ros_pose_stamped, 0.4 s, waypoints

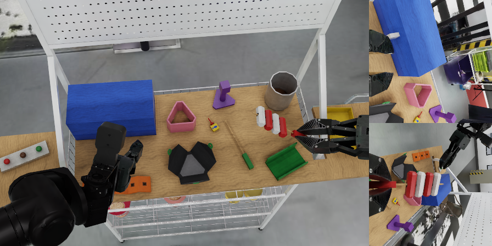R 471 -239 301, 31 86 -41, 94 -35 -3, 11. L 522 153 241, 73 -21 -65, -34 -94 -8, 29. Camera 146 60 1100, 43 -5 -90, -11 -99 0
right_pose: {position: {x: 0.4709, y: -0.2391, z: 0.3013}, orientation: {x: -0.694, y: -0.473, z: -0.439, w: 0.319}}
right_gripper: {position: 0.0111}
left_pose: {position: {x: 0.5225, y: 0.1527, z: 0.2414}, orientation: {x: 0.893, y: -0.173, z: 0.414, w: 0.036}}
left_gripper: {position: 0.0288}

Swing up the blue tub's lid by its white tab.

right_pose: {position: {x: 0.4505, y: -0.3250, z: 0.3216}, orientation: {x: -0.809, y: -0.300, z: -0.451, w: 0.227}}
right_gripper: {position: 0.0000}
left_pose: {position: {x: 0.5401, y: 0.1991, z: 0.1918}, orientation: {x: 0.832, y: -0.034, z: 0.553, w: 0.016}}
left_gripper: {position: 0.0282}
